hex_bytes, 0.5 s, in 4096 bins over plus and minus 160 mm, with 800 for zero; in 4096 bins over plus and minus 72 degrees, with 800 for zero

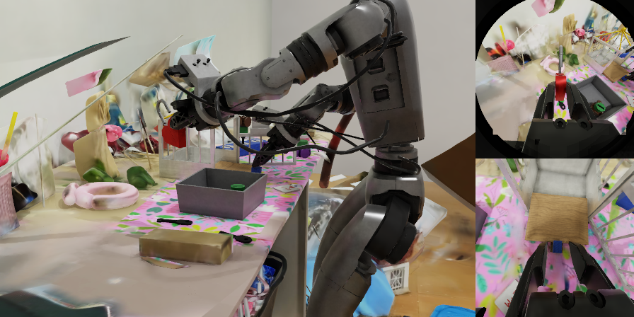R 46 328 1292, -67 72 18, 25 -2 97, 33. L -97 182 972, -61 42 67, 74 0 67, 16. Camera 368, 0 24 97, 100 0 0

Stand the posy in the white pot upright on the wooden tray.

BF0A784F48AF96E8477B4800800800800800800FFF
